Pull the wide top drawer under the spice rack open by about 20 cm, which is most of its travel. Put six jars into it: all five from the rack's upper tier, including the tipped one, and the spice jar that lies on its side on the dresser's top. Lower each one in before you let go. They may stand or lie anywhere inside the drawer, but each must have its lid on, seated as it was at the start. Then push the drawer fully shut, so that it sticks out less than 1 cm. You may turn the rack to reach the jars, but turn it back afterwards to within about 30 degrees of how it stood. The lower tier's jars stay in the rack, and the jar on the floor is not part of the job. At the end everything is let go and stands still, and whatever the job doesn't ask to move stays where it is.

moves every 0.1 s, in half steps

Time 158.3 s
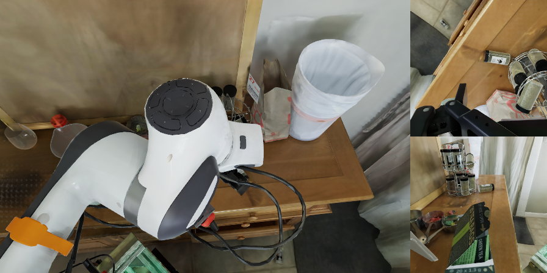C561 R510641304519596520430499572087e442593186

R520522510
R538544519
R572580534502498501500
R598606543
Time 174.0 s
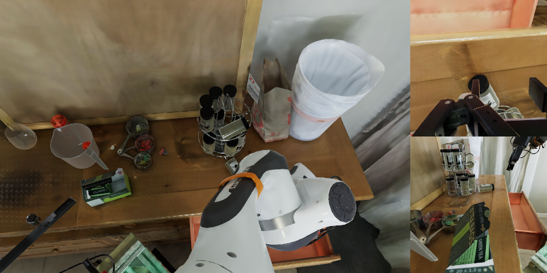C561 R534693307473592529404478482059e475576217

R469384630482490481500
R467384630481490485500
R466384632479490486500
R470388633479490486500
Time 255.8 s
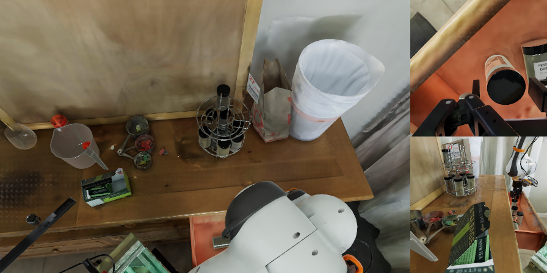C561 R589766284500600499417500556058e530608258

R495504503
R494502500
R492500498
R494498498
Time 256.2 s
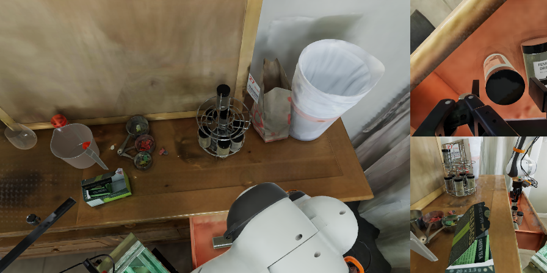C561 R589767285500600500417500556059e531608258

R497498497
R499496498
R498496499
R500496500
R500496500
R500496500
R500496500
R500496500
R500496500
R500496500
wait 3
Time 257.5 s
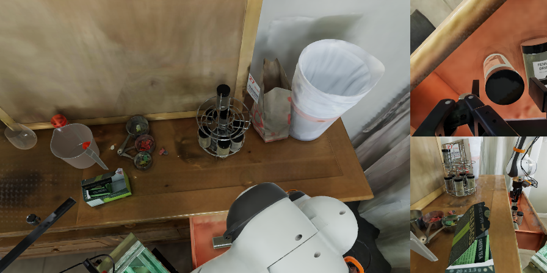C561 R589767285501600500417500556059e530608258

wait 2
R498468499
R498436499
R493388502
R487352503497498503500
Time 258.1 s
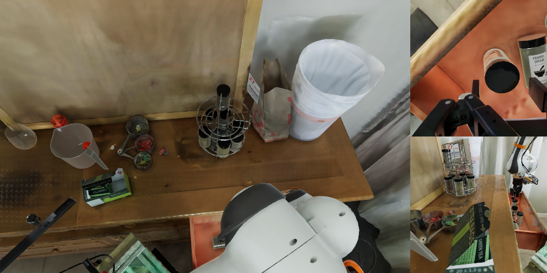C561 R589759286501600501417500556059e526603255

R472326511
R462316519497496503500
R445316528498494501500
R435320534496494501500
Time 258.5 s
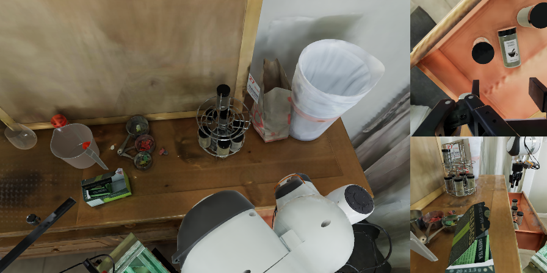C561 R585733291500600502416499554059e511589248

R427326540496494501500
R426330542494494500500
R428332545494492498500
R429332547494492498500
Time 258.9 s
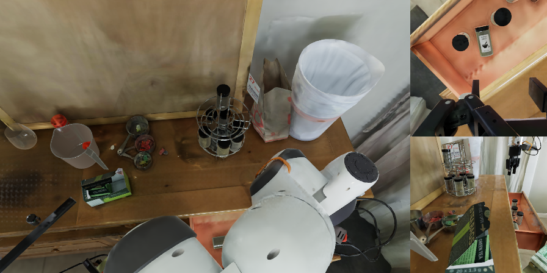C561 R574707300499600502414498550059e495580238

R430334551494492498500
R435334557494494498500
R437340570495494496500
R437348580495494496500
